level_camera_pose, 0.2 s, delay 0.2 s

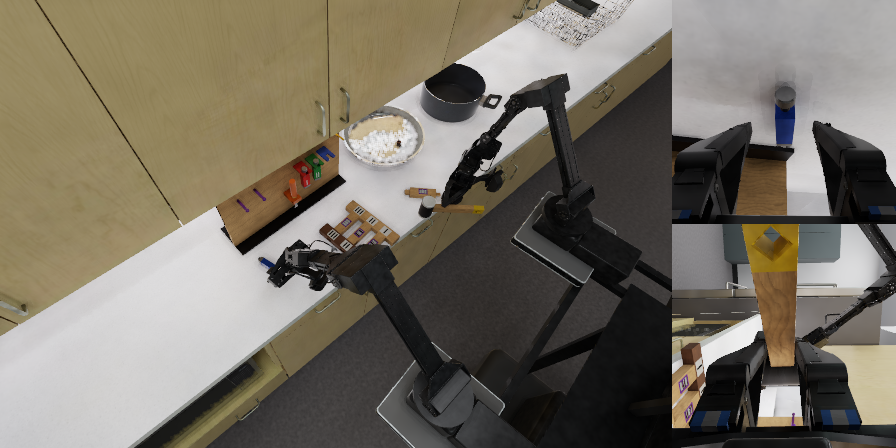R 313 934 626, -50 2 -87, 0 -100 -2, 22. L -177 1093 509, -40 88 24, -53 -1 -85, 52. Camera 1132, 0 86 52, 100 0 0
R578734406450502413500400498022 L456773377460588524447499415052

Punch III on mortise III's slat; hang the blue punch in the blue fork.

R578734407450502413500400498007 L453779378460588524447498415052
